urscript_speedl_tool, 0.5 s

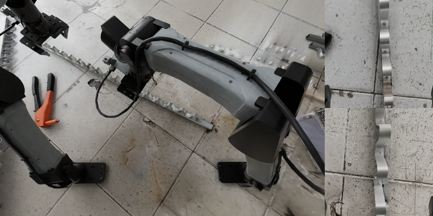R -96 431 227, -25 96 13, 47 1 88, 97. L -426 413 394, -26 95 14, 50 1 87, 97. Camera 547, -1 95 30, 100 1 0

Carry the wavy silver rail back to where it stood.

speedl(in_tool([0.002, 0.002, 0.002, 0.00, 0.00, 0.01]), a=5) # right
rq_move(1) # right
speedl(in_tool([0.000, 0.000, 0.002, 0.00, 0.00, 0.00]), a=5) # left
rq_move(0) # left
